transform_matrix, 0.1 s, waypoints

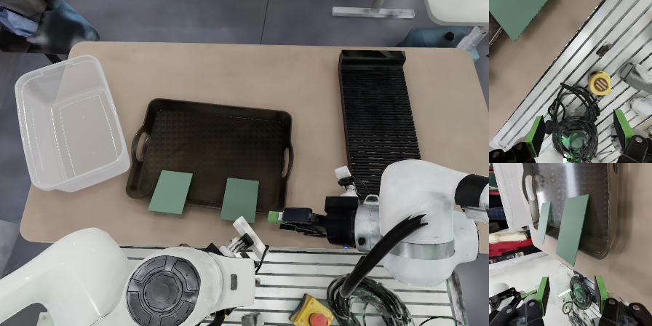R 285 -50 76, 15 85 -50, -9 -49 -87, 57. L 167 87 91, 7 -3 -100, -66 -75 -2, 84. Camera 150 18 759, 37 1 -93, 3 -100 0
right matrix: 0.985 -0.087 0.151 0.285 -0.175 -0.494 0.852 -0.050 0.001 -0.865 -0.502 0.076; gripper: 0.057
left matrix: 0.747 -0.661 0.068 0.167 -0.661 -0.750 -0.031 0.087 0.072 -0.021 -0.997 0.091; gripper: 0.084

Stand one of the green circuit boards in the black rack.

right matrix: 0.984 -0.090 0.153 0.286 -0.177 -0.489 0.854 -0.050 -0.002 -0.868 -0.497 0.076
left matrix: 0.748 -0.662 0.043 0.149 -0.662 -0.749 -0.022 0.082 0.047 -0.012 -0.999 0.087
